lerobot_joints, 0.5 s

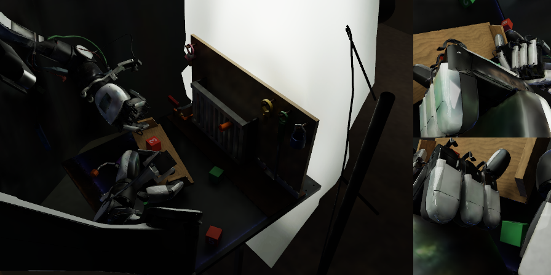R joints -46 -71 40 -150 -38 -14, 398 -50 74, 67 -17 -72, -25 -97 0, 31, tips 37 99 65, 38 41 71, 24 73 2, 39 70 -12, 51 69 -27. L joints 44 -56 83 75 -70 68, 456 184 76, 52 -13 -84, -25 -97 0, 30, tips 11 -102 87, 10 -47 88, 14 -77 23, 30 -77 13, 48 -76 3. Camera 55 -595 775, 47 58 -67, 77 -63 0
{"right_j1.pos": -46.4, "right_j2.pos": -71.4, "right_j3.pos": 40.5, "right_j4.pos": -149.9, "right_j5.pos": -38.2, "right_j6.pos": -14.0, "right_grip.pos": 31, "right_thumb_x.pos": 36.9, "right_thumb_y.pos": 98.8, "right_thumb_z.pos": 64.9, "right_index_x.pos": 38.5, "right_index_y.pos": 41.4, "right_index_z.pos": 71.4, "right_middle_x.pos": 23.8, "right_middle_y.pos": 72.7, "right_middle_z.pos": 2.4, "right_ring_x.pos": 38.6, "right_ring_y.pos": 70.3, "right_ring_z.pos": -11.7, "right_little_x.pos": 51.5, "right_little_y.pos": 68.6, "right_little_z.pos": -27.1, "left_j1.pos": 43.8, "left_j2.pos": -56.3, "left_j3.pos": 83.1, "left_j4.pos": 75.2, "left_j5.pos": -70.3, "left_j6.pos": 67.6, "left_grip.pos": 31, "left_thumb_x.pos": 10.9, "left_thumb_y.pos": -102.4, "left_thumb_z.pos": 87.0, "left_index_x.pos": 10.0, "left_index_y.pos": -46.8, "left_index_z.pos": 87.7, "left_middle_x.pos": 13.9, "left_middle_y.pos": -77.0, "left_middle_z.pos": 23.3, "left_ring_x.pos": 30.5, "left_ring_y.pos": -76.7, "left_ring_z.pos": 13.0, "left_little_x.pos": 48.3, "left_little_y.pos": -75.7, "left_little_z.pos": 3.4}

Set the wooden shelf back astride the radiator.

{"right_j1.pos": -48.0, "right_j2.pos": -73.8, "right_j3.pos": 43.5, "right_j4.pos": -151.9, "right_j5.pos": -39.1, "right_j6.pos": -12.5, "right_grip.pos": 26, "right_thumb_x.pos": 36.9, "right_thumb_y.pos": 99.2, "right_thumb_z.pos": 65.0, "right_index_x.pos": 38.5, "right_index_y.pos": 40.9, "right_index_z.pos": 71.6, "right_middle_x.pos": 23.8, "right_middle_y.pos": 72.7, "right_middle_z.pos": 2.4, "right_ring_x.pos": 38.6, "right_ring_y.pos": 70.3, "right_ring_z.pos": -11.7, "right_little_x.pos": 51.5, "right_little_y.pos": 68.6, "right_little_z.pos": -27.1, "left_j1.pos": 46.1, "left_j2.pos": -59.2, "left_j3.pos": 86.1, "left_j4.pos": 73.5, "left_j5.pos": -71.0, "left_j6.pos": 69.5, "left_grip.pos": 25, "left_thumb_x.pos": 10.9, "left_thumb_y.pos": -102.4, "left_thumb_z.pos": 87.0, "left_index_x.pos": 10.0, "left_index_y.pos": -46.8, "left_index_z.pos": 87.7, "left_middle_x.pos": 13.9, "left_middle_y.pos": -77.0, "left_middle_z.pos": 23.2, "left_ring_x.pos": 30.5, "left_ring_y.pos": -76.7, "left_ring_z.pos": 13.0, "left_little_x.pos": 48.3, "left_little_y.pos": -75.7, "left_little_z.pos": 3.4}
